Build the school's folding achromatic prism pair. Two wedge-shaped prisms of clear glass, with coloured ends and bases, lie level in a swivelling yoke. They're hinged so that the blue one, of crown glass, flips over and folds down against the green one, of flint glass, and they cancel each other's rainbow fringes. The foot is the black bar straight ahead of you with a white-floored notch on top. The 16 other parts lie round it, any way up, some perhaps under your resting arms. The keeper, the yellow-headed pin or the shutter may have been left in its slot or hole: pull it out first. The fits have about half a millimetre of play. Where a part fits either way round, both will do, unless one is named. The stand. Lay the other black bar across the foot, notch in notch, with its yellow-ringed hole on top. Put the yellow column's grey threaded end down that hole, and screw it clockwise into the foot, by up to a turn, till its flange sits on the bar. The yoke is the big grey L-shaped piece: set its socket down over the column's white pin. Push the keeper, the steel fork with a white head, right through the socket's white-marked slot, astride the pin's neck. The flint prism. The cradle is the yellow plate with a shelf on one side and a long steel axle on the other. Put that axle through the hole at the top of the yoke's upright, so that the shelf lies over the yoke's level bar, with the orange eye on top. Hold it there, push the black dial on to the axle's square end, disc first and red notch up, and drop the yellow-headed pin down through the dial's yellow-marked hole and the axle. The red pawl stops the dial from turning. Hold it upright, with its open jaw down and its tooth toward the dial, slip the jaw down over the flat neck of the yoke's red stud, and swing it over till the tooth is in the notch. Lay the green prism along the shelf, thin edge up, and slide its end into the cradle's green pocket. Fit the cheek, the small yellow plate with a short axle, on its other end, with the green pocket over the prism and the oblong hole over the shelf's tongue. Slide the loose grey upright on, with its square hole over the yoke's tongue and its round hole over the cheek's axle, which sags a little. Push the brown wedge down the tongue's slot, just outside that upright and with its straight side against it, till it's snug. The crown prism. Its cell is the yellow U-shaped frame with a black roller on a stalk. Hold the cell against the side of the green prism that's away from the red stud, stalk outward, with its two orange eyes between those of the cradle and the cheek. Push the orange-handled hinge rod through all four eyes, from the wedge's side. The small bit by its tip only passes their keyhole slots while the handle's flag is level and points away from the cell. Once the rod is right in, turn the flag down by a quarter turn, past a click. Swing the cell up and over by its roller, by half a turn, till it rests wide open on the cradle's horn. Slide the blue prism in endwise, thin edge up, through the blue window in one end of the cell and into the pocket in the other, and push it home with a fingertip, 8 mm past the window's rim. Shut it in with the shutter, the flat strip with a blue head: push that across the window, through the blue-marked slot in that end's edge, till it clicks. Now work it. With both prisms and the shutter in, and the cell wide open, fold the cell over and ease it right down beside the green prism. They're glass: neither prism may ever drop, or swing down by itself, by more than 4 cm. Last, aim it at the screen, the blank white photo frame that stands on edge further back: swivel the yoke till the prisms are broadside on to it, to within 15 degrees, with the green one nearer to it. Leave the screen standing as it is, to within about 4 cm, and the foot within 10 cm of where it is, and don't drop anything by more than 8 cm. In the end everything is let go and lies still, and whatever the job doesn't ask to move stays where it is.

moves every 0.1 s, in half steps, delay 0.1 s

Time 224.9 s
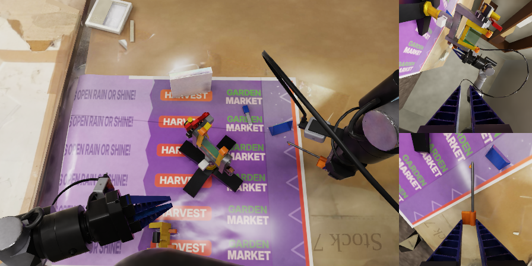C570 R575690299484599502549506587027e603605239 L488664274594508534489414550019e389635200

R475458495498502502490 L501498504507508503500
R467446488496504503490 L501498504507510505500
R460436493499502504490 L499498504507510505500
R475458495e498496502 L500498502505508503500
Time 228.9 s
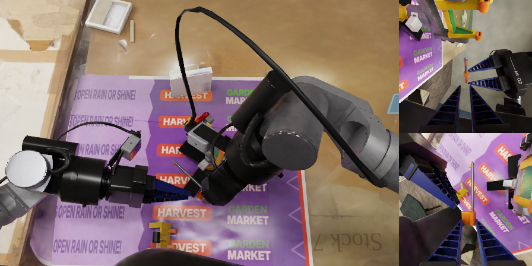C570 R505666275456588484560543568027e588602256 L497664276598521495522404517019e387638233

hold
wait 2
L510502498
L518504497
L517502495500502498500
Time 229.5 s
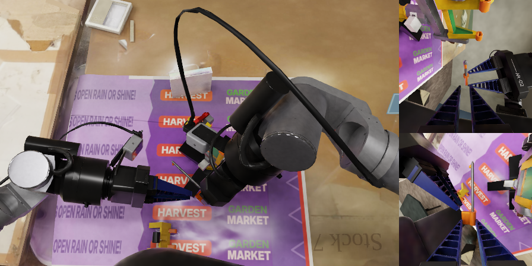C570 R504666275456588484560543568027e588602256 L498665276598521495522404517019e387638234

L514500497
L514502497
L514504497
L514502497
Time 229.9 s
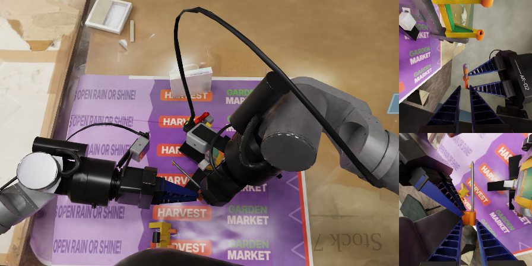C570 R504666275456588484560543568027e588603256 L501665276598521495521404517019e389640235

L510500500
L506500499500500500480
L502500500500500500480
L500502498500500500493
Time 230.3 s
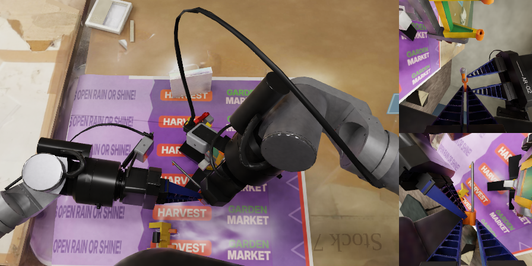C570 R504666275456588484560543568027e588603256 L503665276598520495521404517007e390640235

L498502498500500500495
L500502498500500500495
L500502498500500500495
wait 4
R498500500500500502514
R498500500500500502512
R500500500500500500509
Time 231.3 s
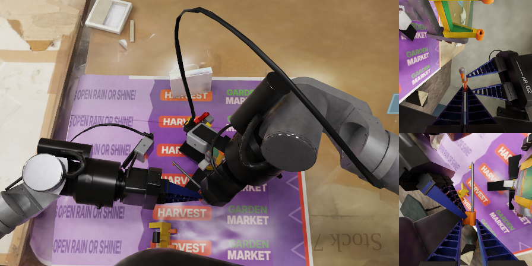C570 R504666275455588484560543568033e588602255 L503665276598520495521404517006e390640235

R504504497
R504504497
R504504497
R515482501
R524460508
R516470511
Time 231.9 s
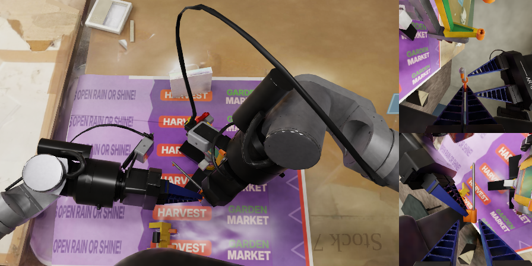C570 R505663275455588483560543568037e588602255 L503665275598520495521404517006e390640235

R507492505
R504502499
R502502500
hold
R504502499
R504502499
R502502500
R502502500
R504502499
R504502497
R502502498
hold
R502504500
R502504500
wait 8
R507510497498512513500 L502510502487498505495
R515522493496522523500 L502520502473494509495
